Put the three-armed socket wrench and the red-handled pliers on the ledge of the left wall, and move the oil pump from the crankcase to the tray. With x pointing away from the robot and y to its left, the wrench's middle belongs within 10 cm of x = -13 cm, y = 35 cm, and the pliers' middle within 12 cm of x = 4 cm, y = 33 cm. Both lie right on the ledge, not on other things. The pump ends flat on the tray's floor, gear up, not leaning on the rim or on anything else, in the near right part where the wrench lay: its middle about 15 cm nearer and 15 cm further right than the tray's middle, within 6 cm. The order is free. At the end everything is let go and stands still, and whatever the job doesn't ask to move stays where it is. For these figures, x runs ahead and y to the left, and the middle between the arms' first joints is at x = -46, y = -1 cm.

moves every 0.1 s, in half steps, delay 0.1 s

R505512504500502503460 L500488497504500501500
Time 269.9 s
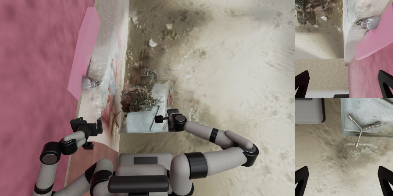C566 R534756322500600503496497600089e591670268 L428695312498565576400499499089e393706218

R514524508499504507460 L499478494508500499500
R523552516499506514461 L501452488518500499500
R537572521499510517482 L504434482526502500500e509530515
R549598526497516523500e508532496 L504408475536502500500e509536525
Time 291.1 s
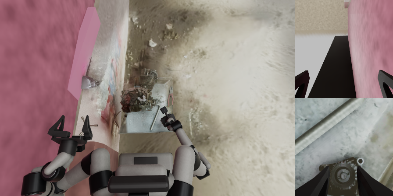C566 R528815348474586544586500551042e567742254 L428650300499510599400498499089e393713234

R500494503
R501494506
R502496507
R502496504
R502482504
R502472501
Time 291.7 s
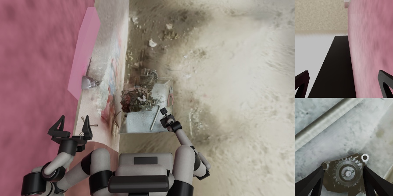C566 R528816347474586543586501551051e567742254 L428650300499510599400498499089e393713234

R506454518503508500500
R515446532506516499500
R527470569512532501500
R527498598516544505500
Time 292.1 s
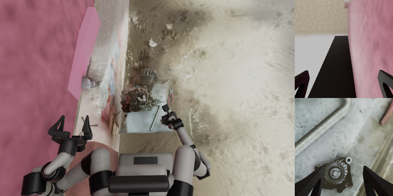C566 R531807353479585549590498543051e566743255 L428650300499510599400498499089e393713234

R531518603518548506500
R530512608519546505500
R524506598518540504500
R519500586515534504500
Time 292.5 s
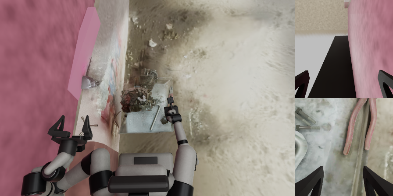C566 R538811369492579561599498515051e552747262 L428650300499510599400498499089e393713234

R512498568513526503500e436492552
R512498556512520501500e442490544
R499498537508512503500
R493498525503508502500
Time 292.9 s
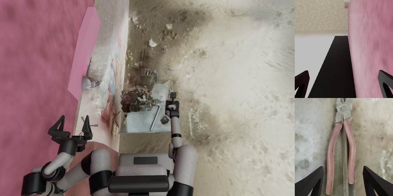C566 R543813383505573568600499493051e540745273 L428650300499510599400498499089e393713234

R498494516
R500492510
R503494505
R503496505
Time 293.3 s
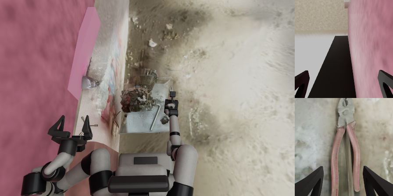C566 R542813385506573568600501491051e538744275 L428650300499510599400498499089e393713234

R502496504
R502496504
R500496503
hold
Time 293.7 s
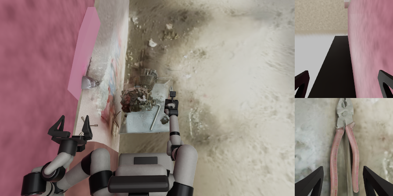C566 R543813386506573568600500491051e538744276 L428650300499510599400498499089e393713234

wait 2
R502504504501500496511
R504508508500500490511
R504516511499500489506
R503516515500500487500
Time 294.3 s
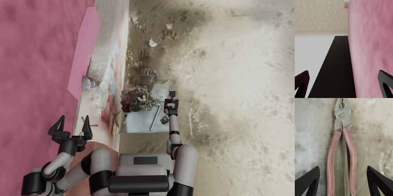C566 R544814387510572569599495490061e537743278 L428650300499510599400498499089e393713234

R501516511499500492500e476486524
R498514506e476490517
R489514501
R491516498
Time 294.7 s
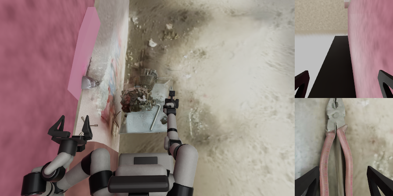C566 R545817389515571568599489489061e534740283 L428650300499510599400498499089e393713234

R497512500
R499508502
R495504503502498501460e488500503
R494502501502498501460e488502499
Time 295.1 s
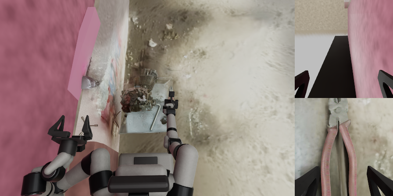C566 R545819388515572568599489489061e533739284 L428650300499510599400498499089e393713234

R491504498500498503460
R493508492499500502462
R495508493499500502462
R495508493499498502462
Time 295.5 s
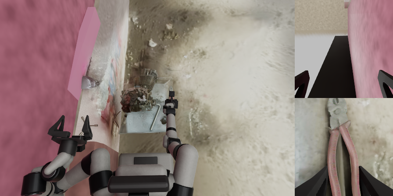C566 R545818389515571569599489490039e532739284 L428650300499510599400498499089e393713234

R497494495
R496484492
R499464489499500507490
R499448489503502512490
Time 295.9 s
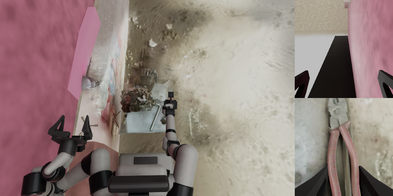C566 R543818387513573567599491491039e531742280 L428650300499510599400498499089e393713234

R506442492505502509490e491526457
R502454491503500510490e489520466
R502470491502500507490
R505476497503502505490
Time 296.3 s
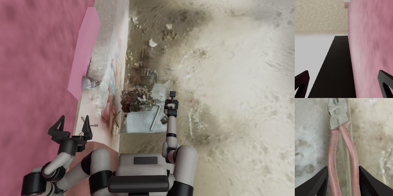C566 R543809384508573568600498491039e531747272 L428650300499510599400498499089e393713234

R506482502
R504486508
R504488508
R505488509
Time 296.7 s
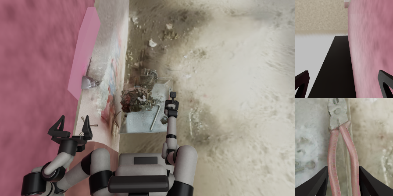C566 R543808382507573568600500490039e530748270 L428650300499510599400498499089e393713234

R507488508
R507488508
R504488508
R502490507
R502492507
R503492505
R500494503
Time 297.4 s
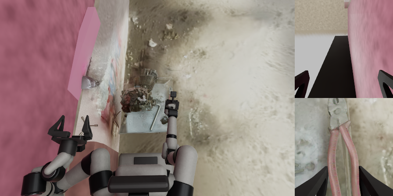C566 R543808383507573568599500490039e530748271 L428650300499510599400498499089e393713234

hold
hold
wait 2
R499490494498494499490
R499476489498488499490
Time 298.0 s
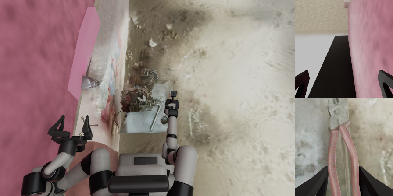C566 R543806383506572569600500490039e531748270 L428650300499510599400498499089e393713234

R500450477500478500490
R501438463500472500490
R506416451500462497490
R505402442498454496490
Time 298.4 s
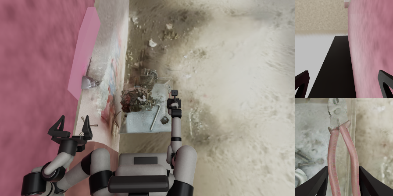C566 R542793379494571570600502507039e540749264 L428650300499510599400498499089e393713234

R500388442498450496490
R496388441500450497490
R473394443500452497490
R454400448499454494490
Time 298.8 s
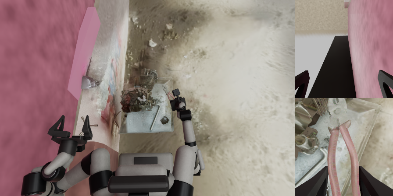C566 R540770368470571563591501542039e561745258 L428650300499510599400498499089e393713234

R414422460498460499490
R391438473501468498490
R376466483500478500490
R377480495501488498490e467494555
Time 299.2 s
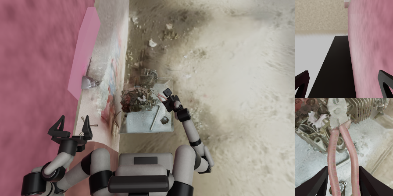C566 R521755360454572552576501565039e569739262 L428650300499510599400498499089e393713234

R375488503501494498490
R373490506503494500490
R370488507504494501490
R371488508503496500490
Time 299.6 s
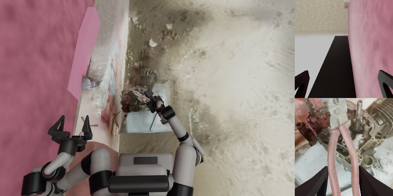C566 R493755358450573547570502571039e558739272 L428650300499510599400498499089e393713234

R371488508503498500490
R368488506502498501490
R368490500
R367492497
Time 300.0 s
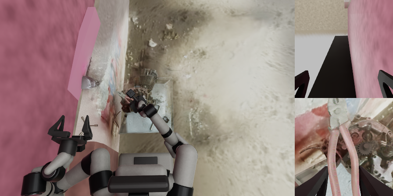C566 R470755358449573545568502574039e542740279 L428650300499510599400498499089e393713234

R364494495502506501490
R364496492503510502490
R369496488502510504490
R376494489500510503490
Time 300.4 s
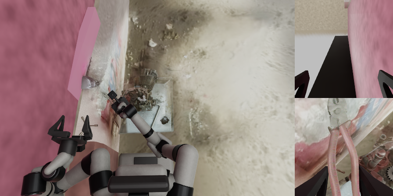C566 R440755356451573548570500571039e517738280 L428650300499510599400498499089e393713234

R395498494502508501490
R407498495502506504490
R430514498503506502490
R440528499
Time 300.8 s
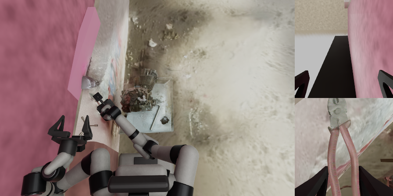C566 R419757354453573550573500569039e500733278 L428650300499510599400498499089e393713234

R453534498
R459530501e465482493
R473518505e472488490
R480510502
